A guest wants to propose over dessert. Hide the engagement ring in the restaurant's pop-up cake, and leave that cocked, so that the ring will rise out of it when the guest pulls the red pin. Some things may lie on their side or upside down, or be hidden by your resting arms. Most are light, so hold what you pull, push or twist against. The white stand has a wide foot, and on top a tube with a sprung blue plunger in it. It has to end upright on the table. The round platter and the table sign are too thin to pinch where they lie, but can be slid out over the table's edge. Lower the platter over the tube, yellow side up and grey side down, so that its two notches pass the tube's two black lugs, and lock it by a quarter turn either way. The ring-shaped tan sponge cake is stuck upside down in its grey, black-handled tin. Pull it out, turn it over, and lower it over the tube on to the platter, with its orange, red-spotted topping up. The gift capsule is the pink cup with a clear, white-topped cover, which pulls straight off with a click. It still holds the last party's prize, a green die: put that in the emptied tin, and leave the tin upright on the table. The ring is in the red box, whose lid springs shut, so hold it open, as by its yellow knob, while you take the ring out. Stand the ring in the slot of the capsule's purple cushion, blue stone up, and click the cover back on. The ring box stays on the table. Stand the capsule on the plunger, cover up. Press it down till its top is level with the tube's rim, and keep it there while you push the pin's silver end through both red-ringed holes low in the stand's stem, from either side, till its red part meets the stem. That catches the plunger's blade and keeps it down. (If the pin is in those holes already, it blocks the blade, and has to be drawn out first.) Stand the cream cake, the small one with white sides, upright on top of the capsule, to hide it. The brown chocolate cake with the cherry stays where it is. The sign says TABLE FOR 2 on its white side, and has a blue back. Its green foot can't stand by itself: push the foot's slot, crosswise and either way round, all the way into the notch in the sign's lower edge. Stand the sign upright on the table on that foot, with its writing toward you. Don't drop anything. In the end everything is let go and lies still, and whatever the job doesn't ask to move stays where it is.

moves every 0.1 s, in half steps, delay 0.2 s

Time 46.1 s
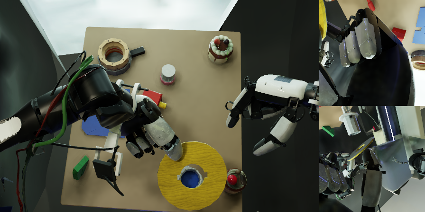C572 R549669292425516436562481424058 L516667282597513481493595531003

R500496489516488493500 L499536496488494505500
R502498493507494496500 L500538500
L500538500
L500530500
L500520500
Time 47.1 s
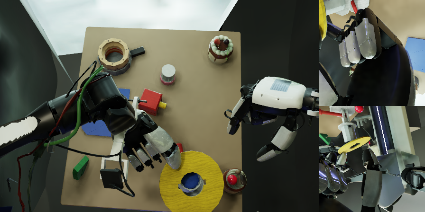C572 R549669290433529432568487427058 L516678280598515485487598518003

L501502504
L501502510499500496500
L501506510
L500510508500498497500
L500512506
L500514503
L498512504
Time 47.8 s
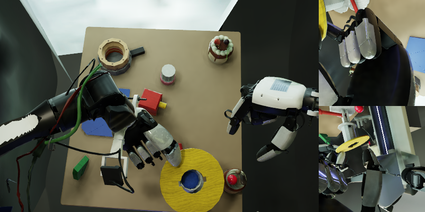C572 R549669290433529432568487427058 L516679282598513485490598518003

L497508503
L496504507
L494502508
L495506510496500498500
L496510507492500494500
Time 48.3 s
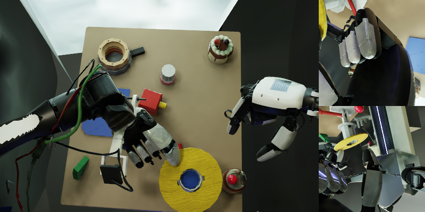C572 R549669290433529432568487427058 L515681283598513485490598518003

L497514508489498494500
L497516508488498492500
L498518507486498494500
L498520507486498494500
L497520506486498494500
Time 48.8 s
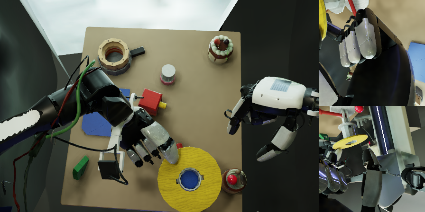C572 R549669290433529432568487427058 L515683283598505483496600509003

L497518506486498494500
L498520504490498495500
L501520501494498497500
L500514500
L500506500
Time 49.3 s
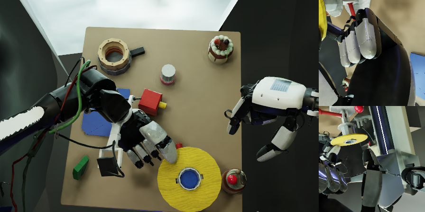C572 R549669290433529432568487427058 L515687284599498484502600500003

hold
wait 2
L501506499
L503512497
L503512497
L503512497500504500500
